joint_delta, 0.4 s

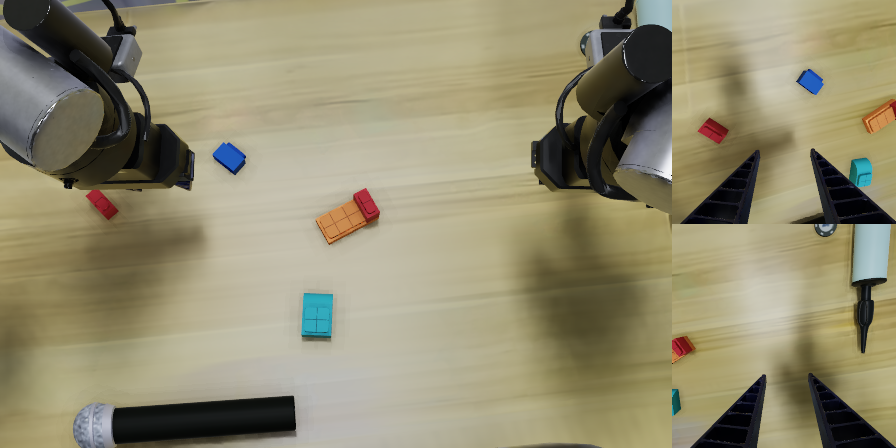R joints -54 -71 51 -114 -66 80 -27, 378 -266 151, 24 -3 -97, -12 -99 0, 44. L joints -59 45 -51 -80 71 76 56, 436 141 92, 10 -20 -98, -14 -97 18, 53. Camera 153 -8 892, 27 -3 -96, -11 -99 0

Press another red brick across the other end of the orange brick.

R500500500500500500500501 L497503495531485516687502
